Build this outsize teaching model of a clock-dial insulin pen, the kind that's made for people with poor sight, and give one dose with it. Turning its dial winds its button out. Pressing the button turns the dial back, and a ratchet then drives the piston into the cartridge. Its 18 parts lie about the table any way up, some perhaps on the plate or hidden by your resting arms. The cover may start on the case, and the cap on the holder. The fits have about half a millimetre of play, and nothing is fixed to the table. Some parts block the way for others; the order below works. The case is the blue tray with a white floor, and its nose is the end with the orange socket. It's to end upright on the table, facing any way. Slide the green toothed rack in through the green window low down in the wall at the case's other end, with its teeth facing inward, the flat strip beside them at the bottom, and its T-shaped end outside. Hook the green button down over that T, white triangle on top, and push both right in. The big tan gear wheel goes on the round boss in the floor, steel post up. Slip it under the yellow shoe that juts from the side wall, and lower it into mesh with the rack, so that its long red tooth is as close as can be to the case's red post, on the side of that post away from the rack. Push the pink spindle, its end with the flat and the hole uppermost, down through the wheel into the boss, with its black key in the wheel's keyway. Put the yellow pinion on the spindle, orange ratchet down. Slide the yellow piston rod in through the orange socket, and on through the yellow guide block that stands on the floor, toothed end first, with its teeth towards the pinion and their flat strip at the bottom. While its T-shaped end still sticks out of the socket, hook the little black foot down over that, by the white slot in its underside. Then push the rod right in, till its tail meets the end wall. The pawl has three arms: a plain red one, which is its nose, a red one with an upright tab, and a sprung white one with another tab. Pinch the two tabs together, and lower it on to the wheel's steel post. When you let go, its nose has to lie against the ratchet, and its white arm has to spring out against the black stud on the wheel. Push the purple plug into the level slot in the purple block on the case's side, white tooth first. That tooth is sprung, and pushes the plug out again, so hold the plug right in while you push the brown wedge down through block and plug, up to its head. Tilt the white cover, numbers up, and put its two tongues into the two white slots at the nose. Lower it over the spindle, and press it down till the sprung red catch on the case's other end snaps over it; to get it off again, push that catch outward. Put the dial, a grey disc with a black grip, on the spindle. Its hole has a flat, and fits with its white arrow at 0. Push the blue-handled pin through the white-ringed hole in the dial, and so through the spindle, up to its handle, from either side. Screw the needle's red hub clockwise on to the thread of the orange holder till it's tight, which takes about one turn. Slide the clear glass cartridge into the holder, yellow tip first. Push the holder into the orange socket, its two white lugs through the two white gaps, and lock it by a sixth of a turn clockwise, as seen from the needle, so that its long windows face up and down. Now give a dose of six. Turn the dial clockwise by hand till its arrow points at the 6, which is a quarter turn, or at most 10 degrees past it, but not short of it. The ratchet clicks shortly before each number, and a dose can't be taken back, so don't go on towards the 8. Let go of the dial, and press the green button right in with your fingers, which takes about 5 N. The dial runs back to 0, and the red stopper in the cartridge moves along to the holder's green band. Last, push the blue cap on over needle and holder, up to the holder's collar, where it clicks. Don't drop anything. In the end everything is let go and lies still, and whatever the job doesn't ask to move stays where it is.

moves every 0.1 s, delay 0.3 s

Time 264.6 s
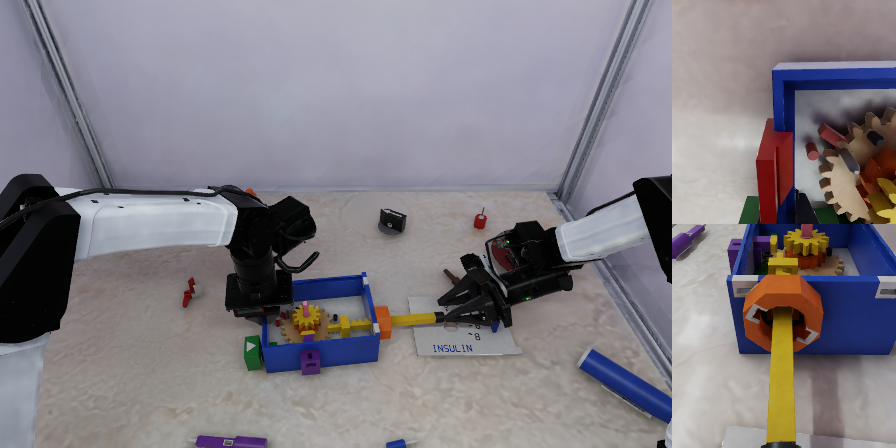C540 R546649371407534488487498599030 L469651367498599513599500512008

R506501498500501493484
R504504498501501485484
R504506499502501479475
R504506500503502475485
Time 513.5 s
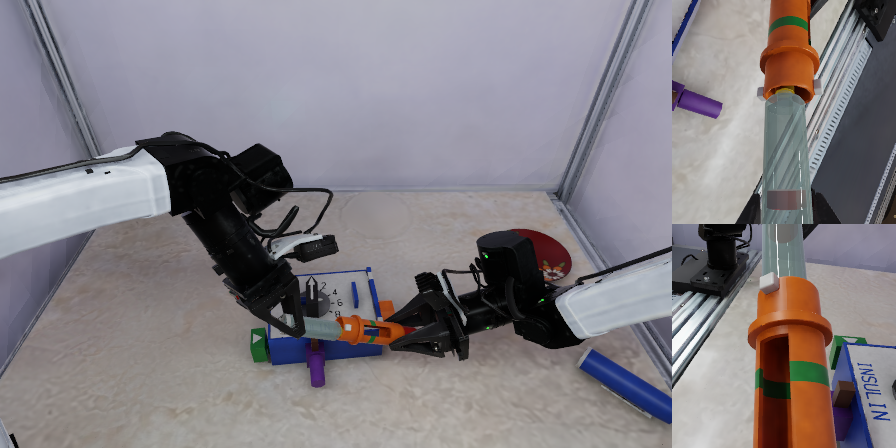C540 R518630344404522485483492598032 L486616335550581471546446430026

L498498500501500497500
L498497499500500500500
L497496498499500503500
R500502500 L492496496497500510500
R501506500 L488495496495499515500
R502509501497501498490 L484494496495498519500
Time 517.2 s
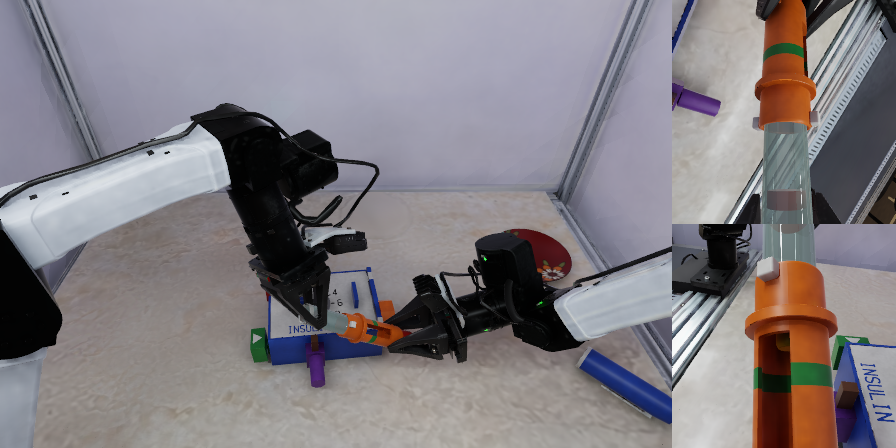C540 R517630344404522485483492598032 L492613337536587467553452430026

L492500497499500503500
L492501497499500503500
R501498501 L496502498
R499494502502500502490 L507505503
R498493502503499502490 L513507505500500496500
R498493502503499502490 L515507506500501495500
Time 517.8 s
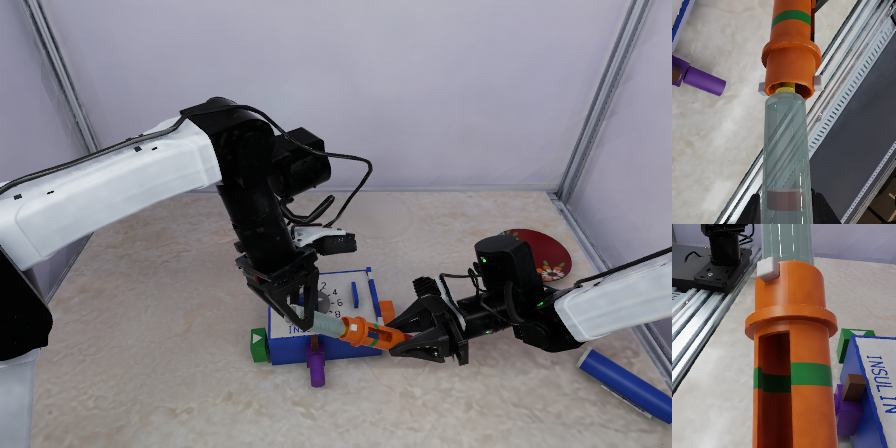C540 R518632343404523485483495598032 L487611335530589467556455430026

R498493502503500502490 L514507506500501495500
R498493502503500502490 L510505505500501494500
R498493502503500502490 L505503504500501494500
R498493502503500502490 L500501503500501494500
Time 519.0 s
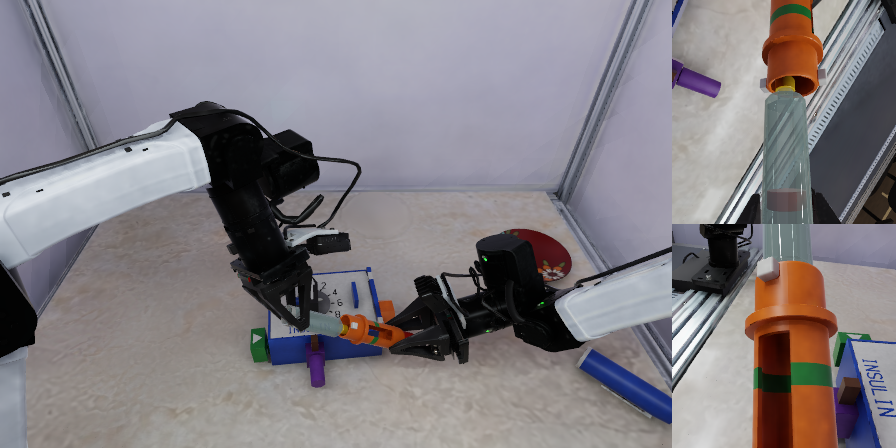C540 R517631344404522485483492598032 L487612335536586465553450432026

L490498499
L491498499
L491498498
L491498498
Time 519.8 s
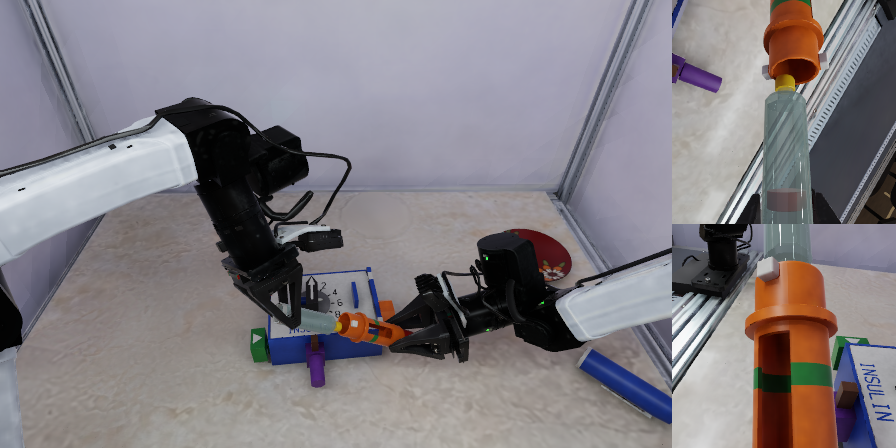C540 R517630344403521485483492598032 L484610335536586465553450431026

R501503501 L508496502502501495500
R501504500 L508495502502501495500
R501504500 L508496502502501496500
R500504500 L506496501501500496500
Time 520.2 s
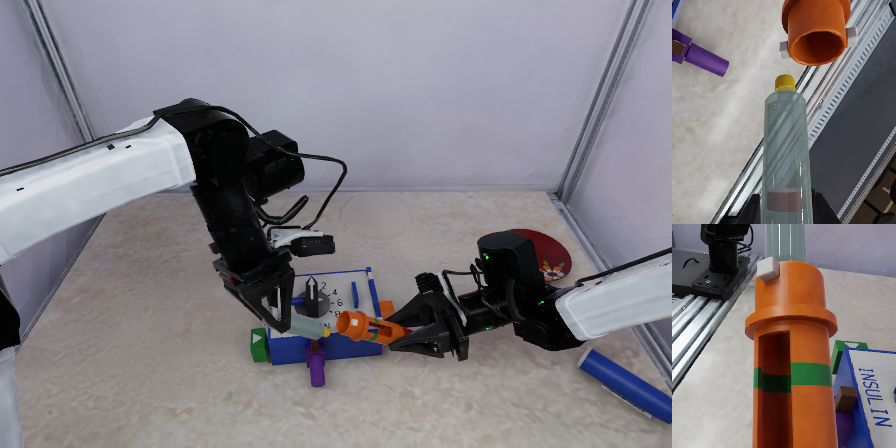C540 R517629344403521485483491598032 L481611334533588464554452431026

R500503500 L505496500
R500503500 L503497500
R500502500 L502498499
hold
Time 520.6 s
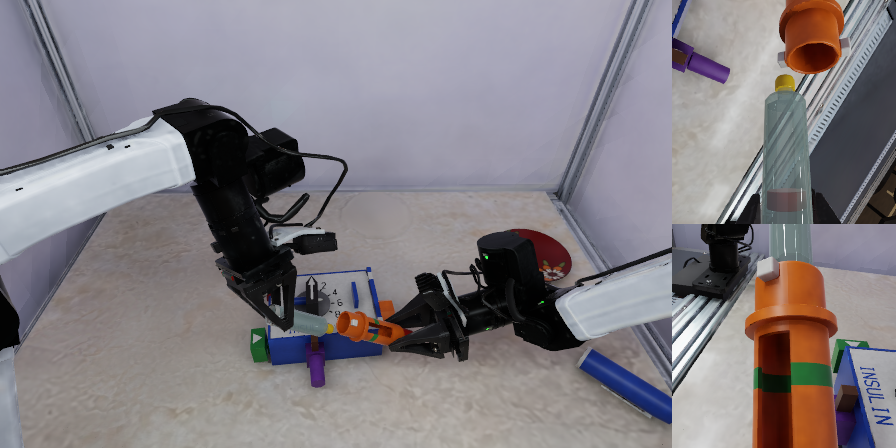C540 R517629344403521485483492598032 L482611335534587466553452430026

hold
hold
hold
hold
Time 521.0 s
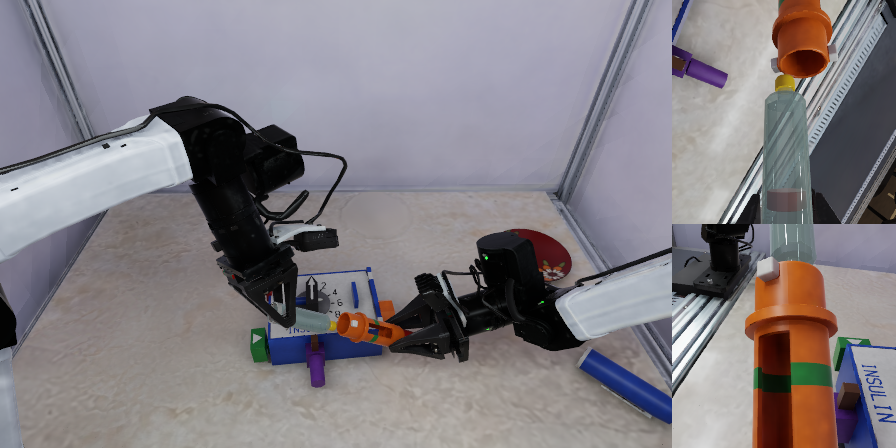C540 R517630344404521485483492598032 L483610335536587466552451430026

hold
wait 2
L500501499500500498500
L500502499501500495500
L500503499502500492500
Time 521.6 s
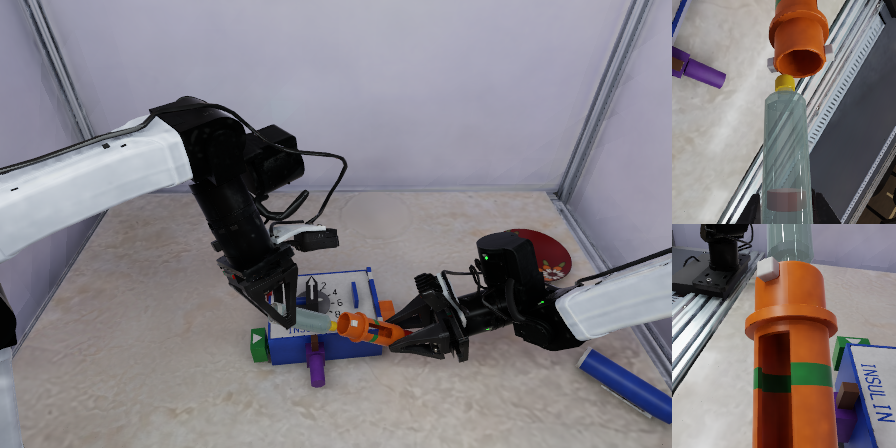C540 R517630344404522485483492598032 L483610335537587466552451430026

L501500500503500490500
L503498503504500488500
L505498504505500487500
L505500504505501487500
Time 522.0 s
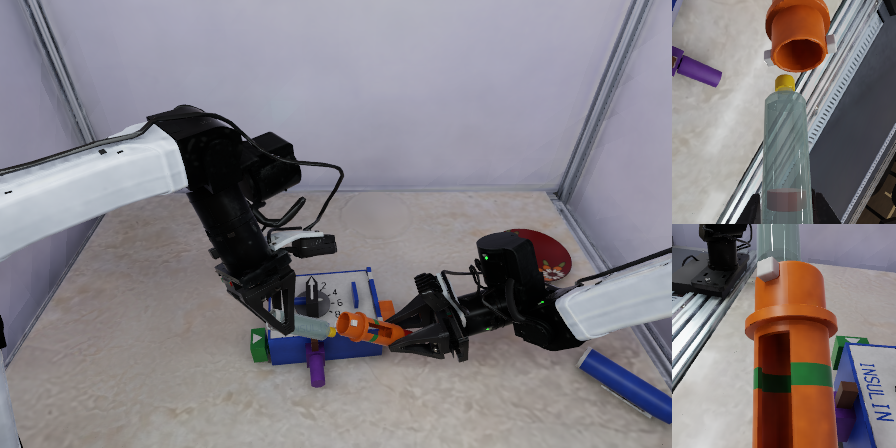C540 R517630344404522485483492598032 L483612333539585465551449431026

L505500504505501487500
L505498505504501489500
L505497505504501492500
L508498505503502495500
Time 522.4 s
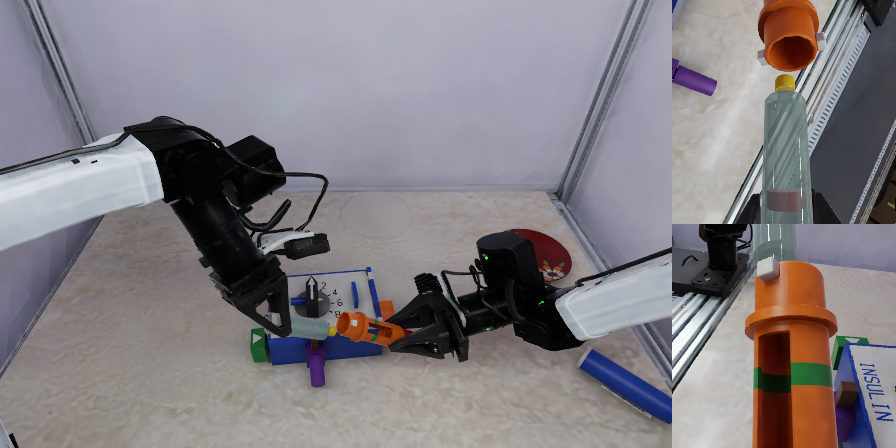C540 R517630344404522485483492598032 L482612333547582467546446430026

L509500503502502497500
L509502503502502498500
L510503503
L511504504
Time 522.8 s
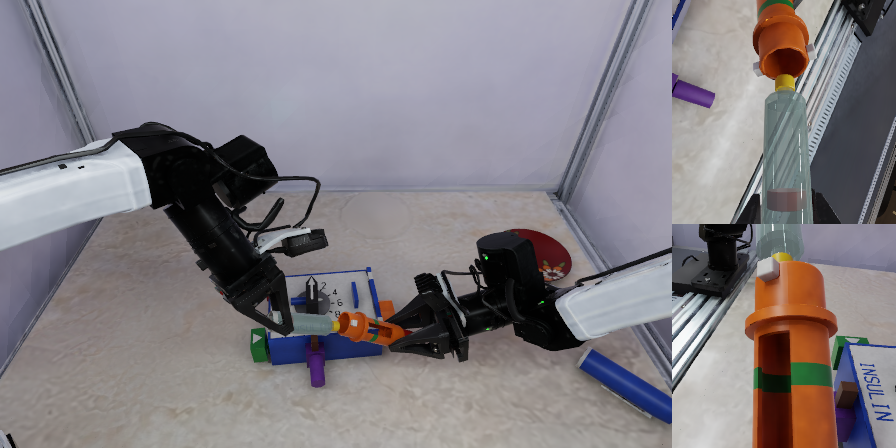C540 R517630344404522485483492598032 L483612333552580469543444429026

L512505504
L511505504
L510506503
L509505504
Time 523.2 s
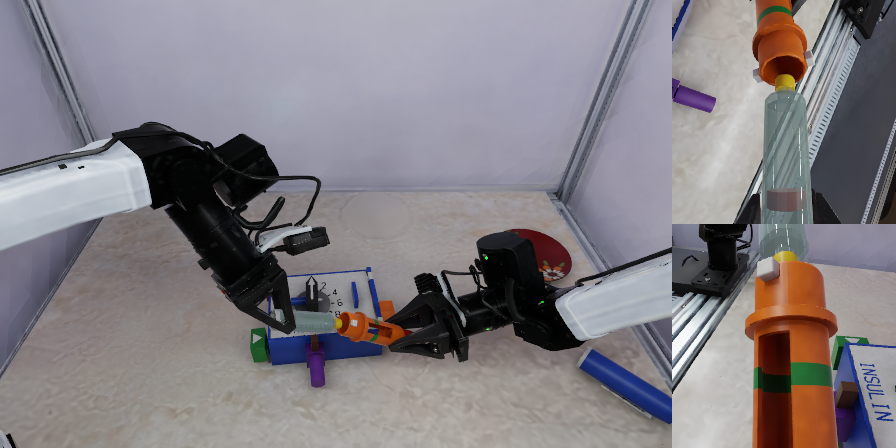C540 R517630344404522485483492598032 L484611334553579470542445428026

L508504503
L508504503
L508504503
L507503503
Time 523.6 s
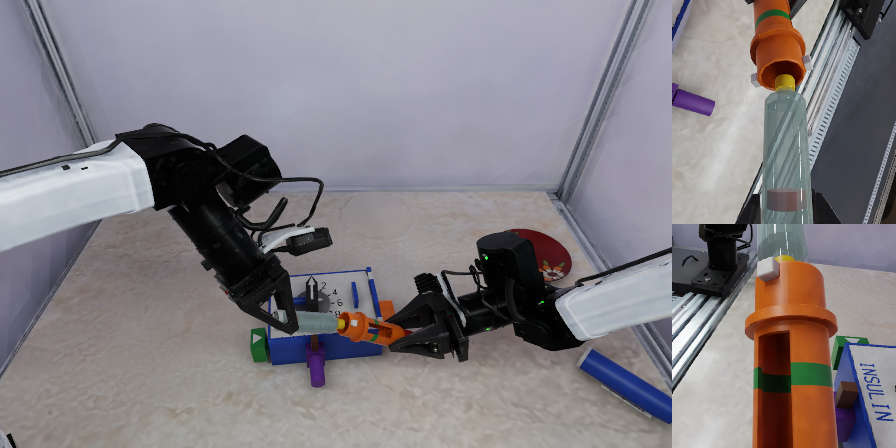C540 R517630344404522485483492598032 L485612334553579470542445428026

L505501503
L503497503
L501497502
hold
hold
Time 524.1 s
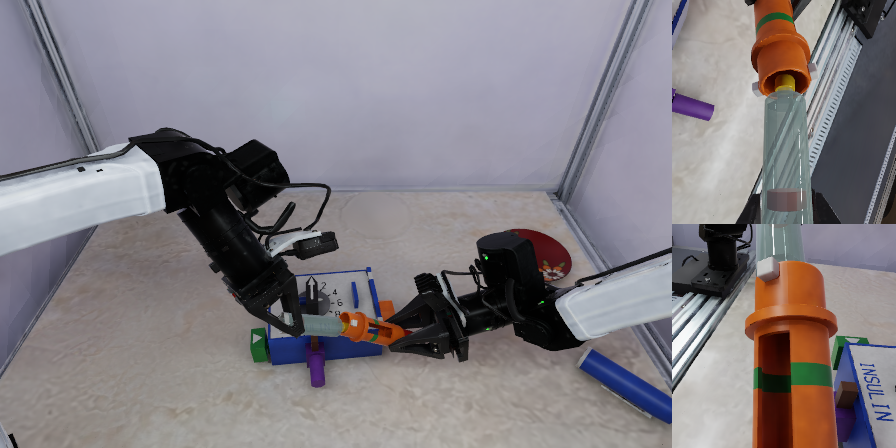C540 R517630344404522485483492598032 L486613334552579469541445428026

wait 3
L500501500
hold
L501501501
L502501501
L502502501
L503502501
L504502501
L504502501
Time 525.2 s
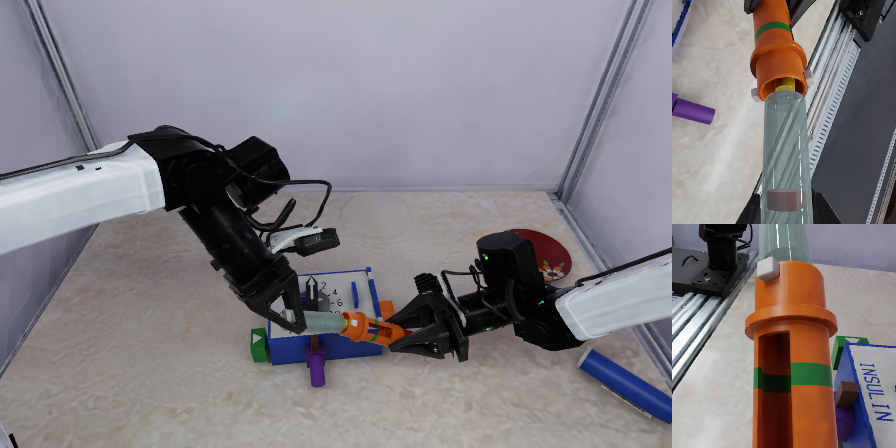C540 R517630344404522485483492598032 L487613335553579470541445427026

L505502502
L505502502
L505503502
L504503502
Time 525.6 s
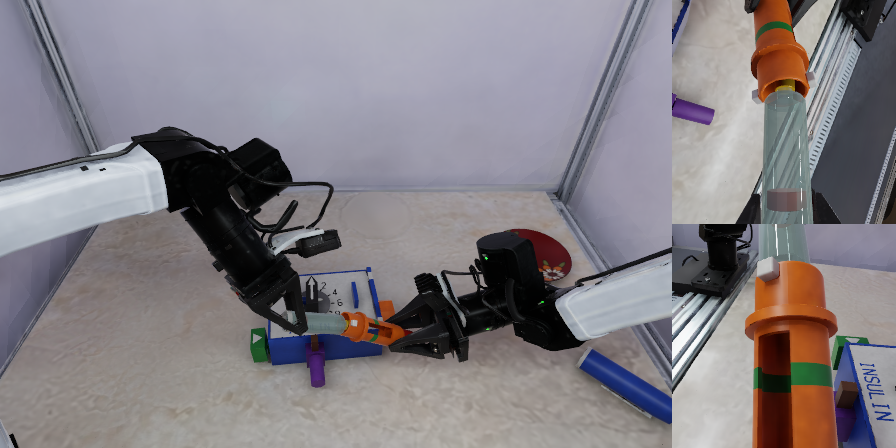C540 R517630344404522485483492598032 L487613335553579469541445428026

L503503501
L503503501
L502503500
L501502500
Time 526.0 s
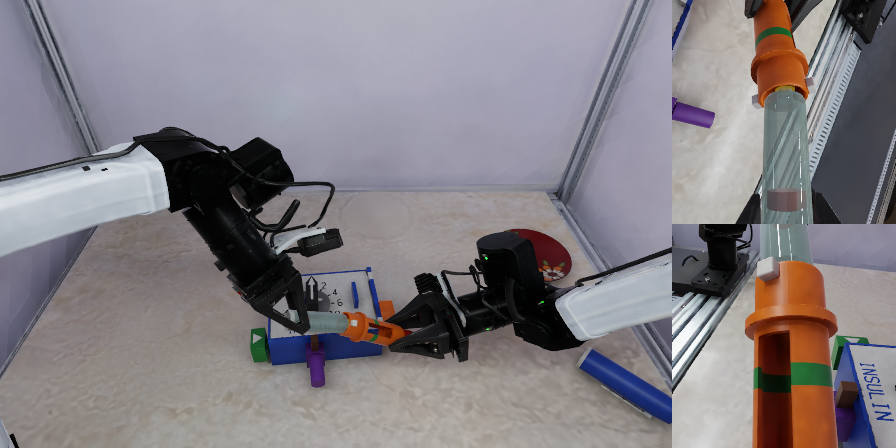C540 R517630344404522485483492598032 L488613335553579470541445428026

L501502500
hold
hold
hold
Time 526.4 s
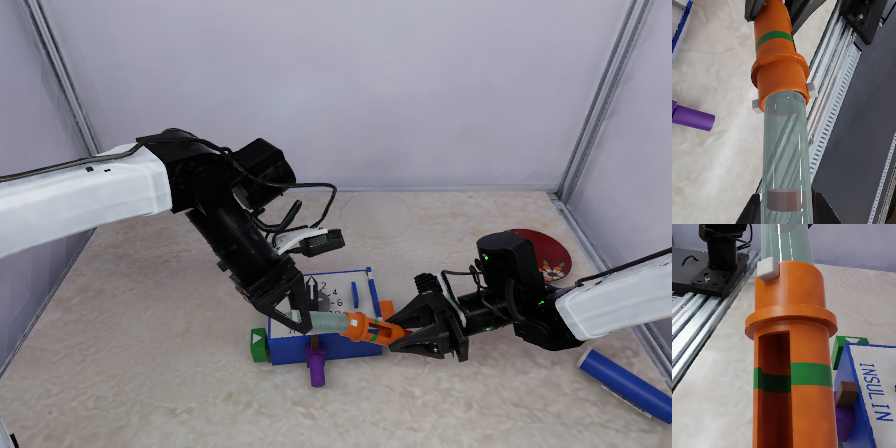C540 R517630344404522485483492598032 L489614336554579470541445427026

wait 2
L500500500499500503500
L501499500498500505500
L501499501498501507500
L501499501498501507500
L502499500498501507500
L502499500498501508500
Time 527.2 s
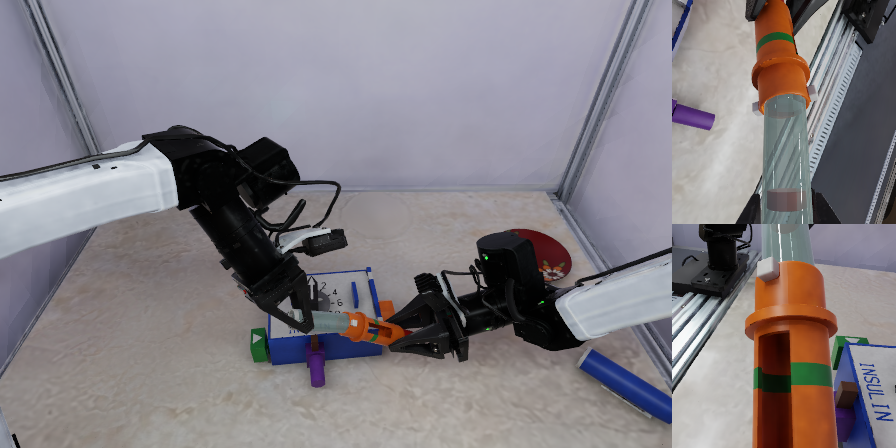C540 R517630344404522485483492598032 L489614336551580469542445428026

L502499500498500508500
L503499500498500508500
L504500500498500507500
L504501500499500507500
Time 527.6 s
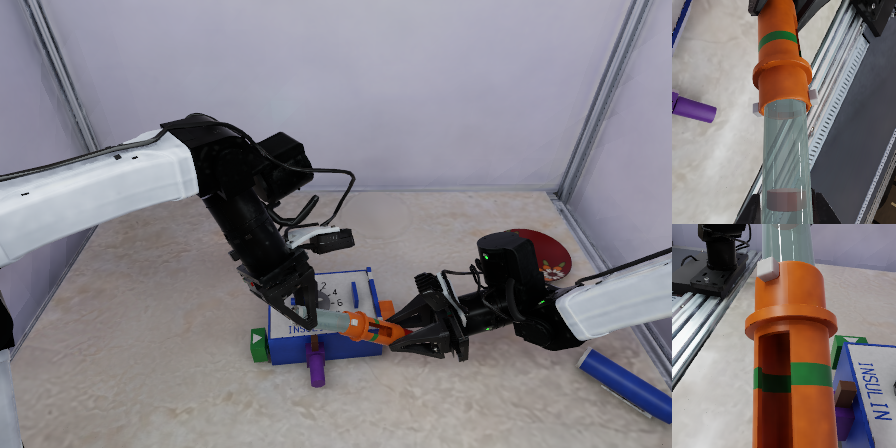C540 R517630344403522486484492598032 L490613336545583467546447429026

L505503501499500506500
L506503501499500506500
L507505501498499505500
L507506501499499504500
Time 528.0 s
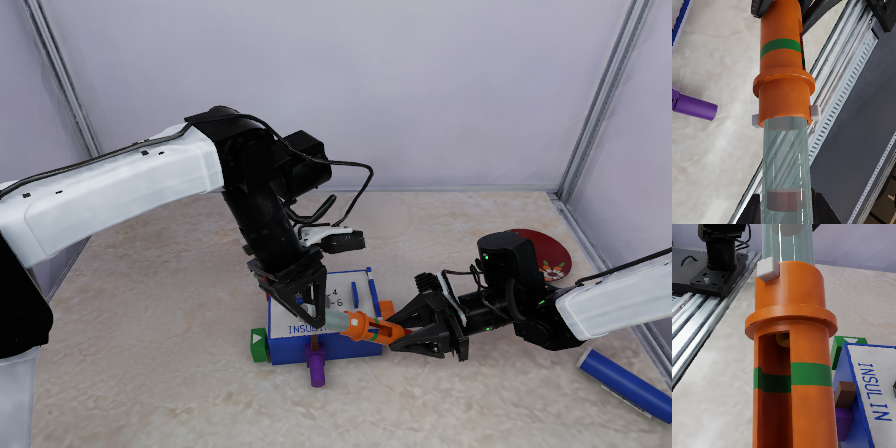C540 R517630344403522486483492598032 L493613337539586465549449429026

L505506500
L501503500
L501503500
L503504501
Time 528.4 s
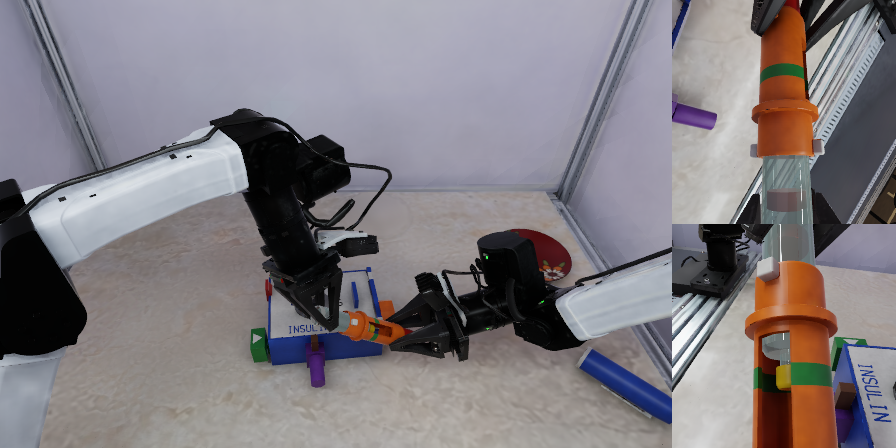C540 R517630344403521485483492598032 L496615338535587465551451430026

L504505501
L505506501
L504505501
L502504501
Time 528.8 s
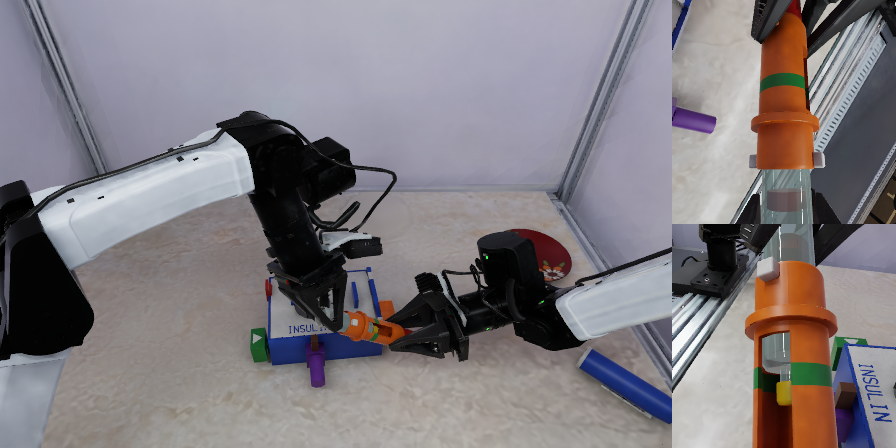C540 R517630344403521485483492598032 L498616338535587465552451430026

L500502500
hold
hold
hold
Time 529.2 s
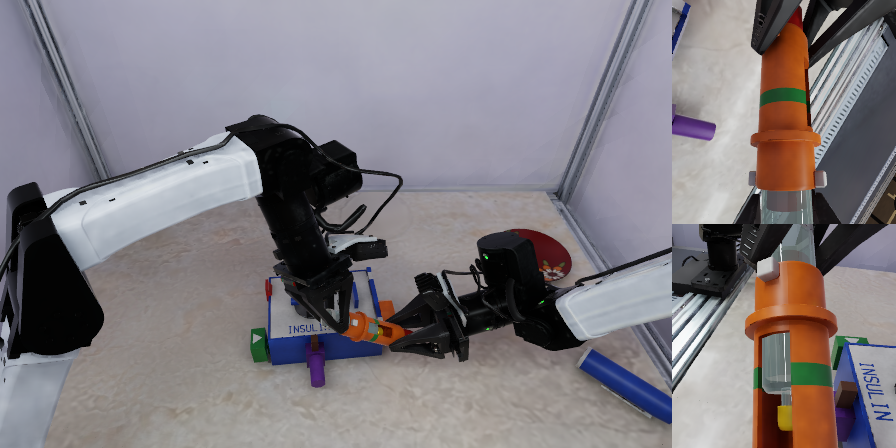C540 R517630344403522485483492598032 L499617338535587465552451430026

L499501500499500500514
L499501500499500500514
L499501500499500500511
hold
hold
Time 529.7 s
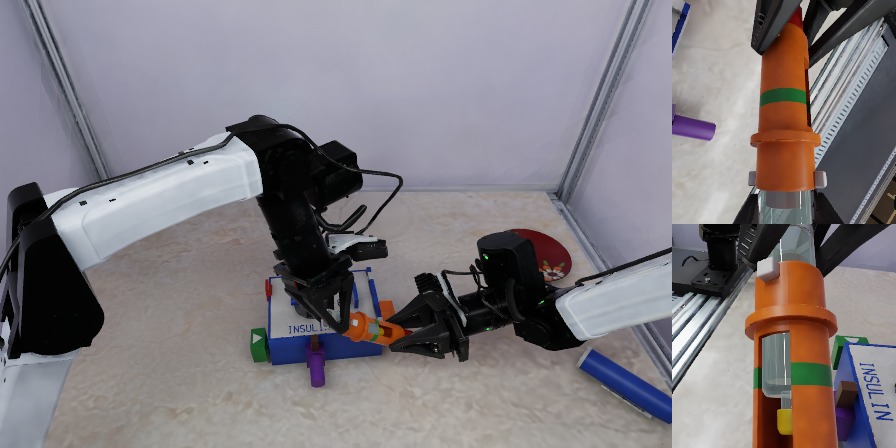C540 R517630344403522485483492598032 L499618338535587465552451430033

hold
hold
hold
L490490502501498499500
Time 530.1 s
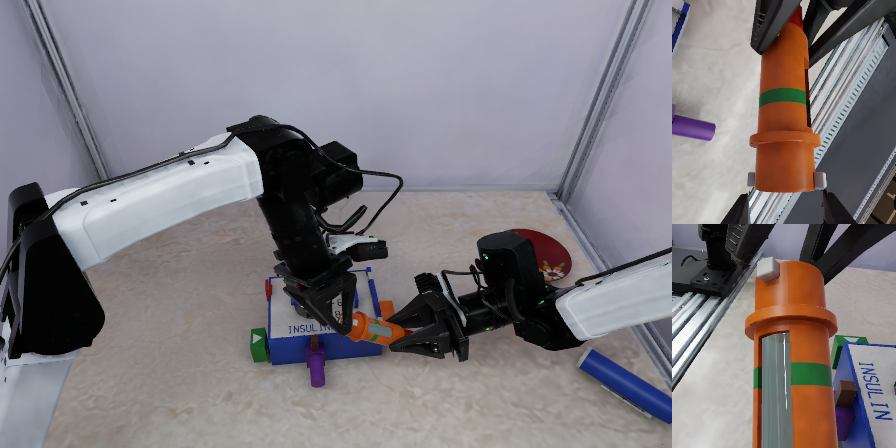C540 R517630344403522485483492598032 L499618338534587465552451430039

L482480504502497498500
L473469504503496497500
L467457505504495495500
L472460502505497495500
L481471498504499496500
L490485495502501498500
L494493497
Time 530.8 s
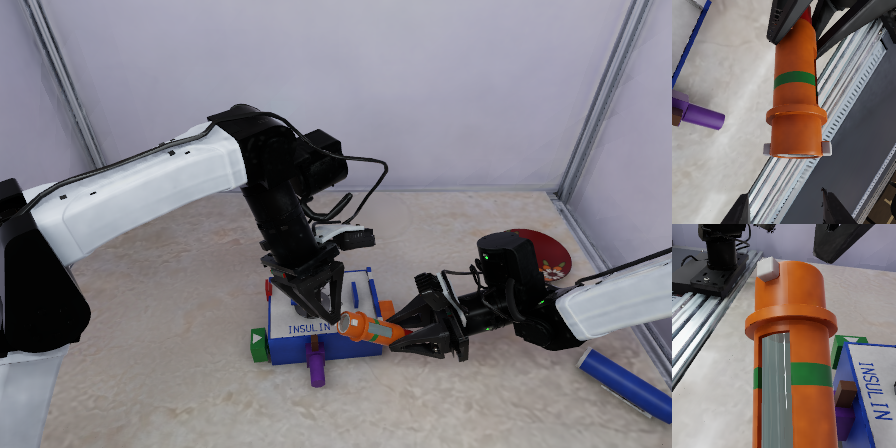C540 R517630344403522485483492598032 L495613340537587468554451432039

L494495497
L495494497
L496494497
L497493498
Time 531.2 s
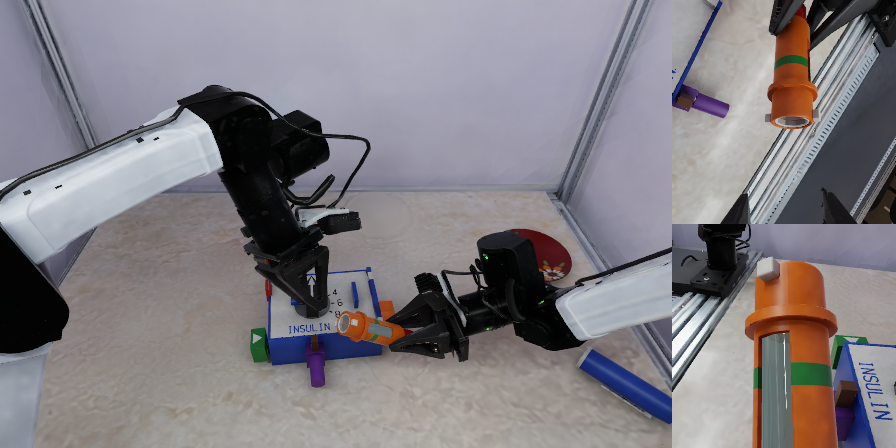C540 R517630344403522485483492598032 L492609341539587469555451432039

L497494499
L498495499
hold
hold
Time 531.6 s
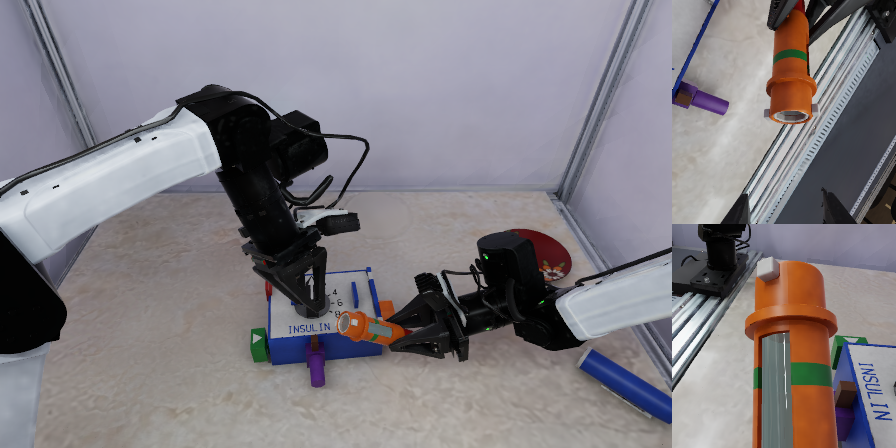C540 R517630344403522485483492598032 L491608340539587469554451431039

L501503501
L501502501
L501502501
L501502501
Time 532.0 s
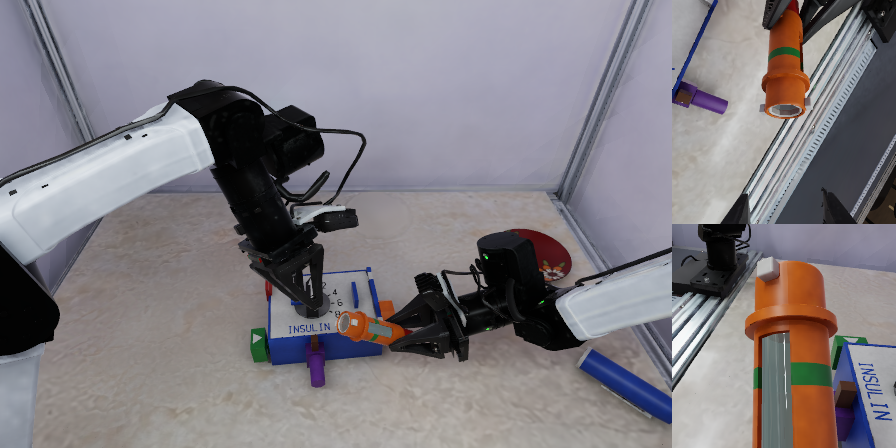C540 R517630344403522486484492598032 L491607340540587470553452430039

L501502501
L501502501
L501502500
L501502500
R515503504502501498490 L501505504501496502500
R529506508504503497490 L501509509503491503500
R542508510505504495490 L501512513505487505500
R535503507504502497490 L501507514506488503500
R534500503505500497490 L502502516509487502500
R536502500505499497490 L502499517510486502500
R543504502505500496490 L502501518511484503500
